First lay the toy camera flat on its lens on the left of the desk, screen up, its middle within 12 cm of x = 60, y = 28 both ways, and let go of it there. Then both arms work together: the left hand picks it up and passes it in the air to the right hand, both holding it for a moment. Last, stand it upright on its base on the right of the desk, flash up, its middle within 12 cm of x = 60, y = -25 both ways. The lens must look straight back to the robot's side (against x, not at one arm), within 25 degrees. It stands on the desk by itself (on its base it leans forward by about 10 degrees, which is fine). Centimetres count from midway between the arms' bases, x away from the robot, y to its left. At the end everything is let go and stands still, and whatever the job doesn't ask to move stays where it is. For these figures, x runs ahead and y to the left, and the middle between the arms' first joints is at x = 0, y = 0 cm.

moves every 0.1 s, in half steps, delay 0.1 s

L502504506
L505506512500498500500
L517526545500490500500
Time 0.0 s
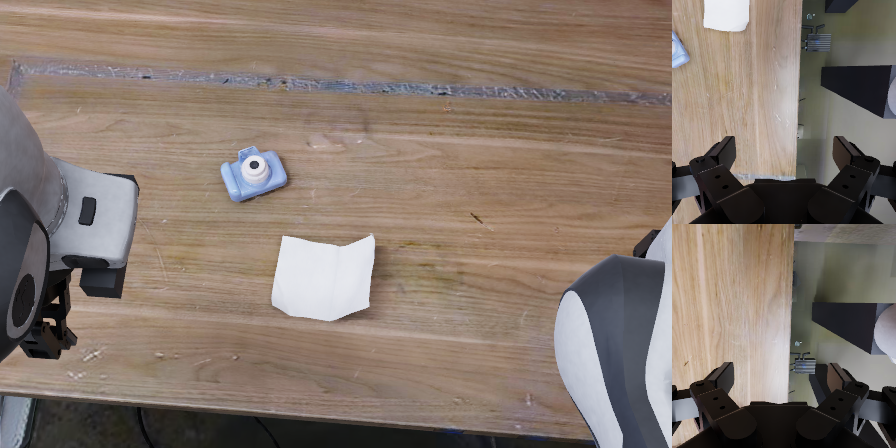C566 R567694305501600497494497400085e558607189 L440690316498600502494502400085e434607197

L530544576498484500500
L549572619496476498500
L563594652492472497500
L571610675490468497500
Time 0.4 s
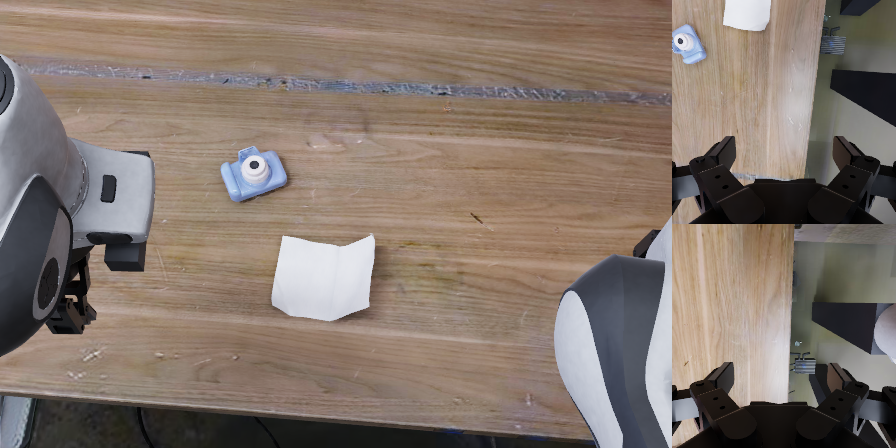C566 R567694305501600497494497400085e558607189 L444695328497600506504507400085e436604209

L574618687488466495500
L574626691488464495500
L570628691490464495500
L564638682492466495500
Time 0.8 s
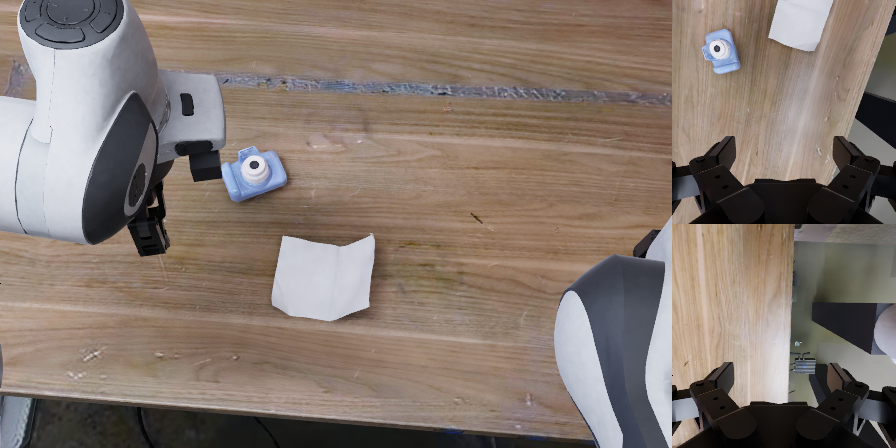C566 R567694305501600497494497400085e558607189 L455711352499600503521503402085e439601242

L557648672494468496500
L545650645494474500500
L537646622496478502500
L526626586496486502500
